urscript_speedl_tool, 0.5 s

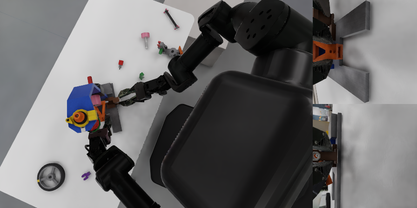R -180 926 185, -85 49 -20, 23 1 -97, 18. L -260 920 104, -16 67 72, -97 0 -22, 30. Camera 958, 0 98 18, 100 0 0

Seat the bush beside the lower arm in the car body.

speedl(in_tool([-0.004, 0.001, 0.008, 0.00, -0.01, 0.01]), a=5) # right
rq_move(255) # right
speedl(in_tool([0.000, 0.000, 0.000, 0.00, 0.00, 0.00]), a=5) # left
rq_move(255) # left
